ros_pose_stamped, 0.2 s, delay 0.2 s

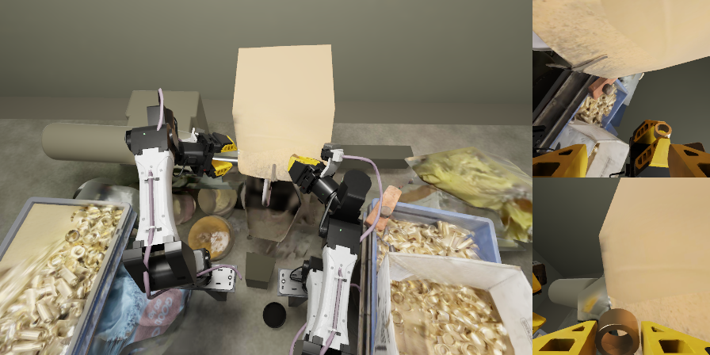R 250 -86 856, 76 65 -9, 50 -67 -55, 23. L 253 89 853, 34 -79 -51, 53 -28 80, 44. Camera -144 -15 1463, 49 1 -87, 6 -100 3
right_pose: {position: {x: 0.2505, y: -0.0856, z: 0.8564}, orientation: {x: -0.738, y: -0.044, z: -0.538, w: 0.405}}
right_gripper: {position: 0.0231}
left_pose: {position: {x: 0.2527, y: 0.0893, z: 0.8529}, orientation: {x: 0.801, y: 0.337, z: 0.007, w: 0.495}}
left_gripper: {position: 0.0435}

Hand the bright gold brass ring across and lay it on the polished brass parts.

right_pose: {position: {x: 0.2526, y: -0.0249, z: 0.8529}, orientation: {x: -0.710, y: -0.135, z: -0.472, w: 0.505}}
right_gripper: {position: 0.0117}
left_pose: {position: {x: 0.2455, y: 0.0630, z: 0.8661}, orientation: {x: 0.745, y: 0.343, z: -0.074, w: 0.568}}
left_gripper: {position: 0.0429}
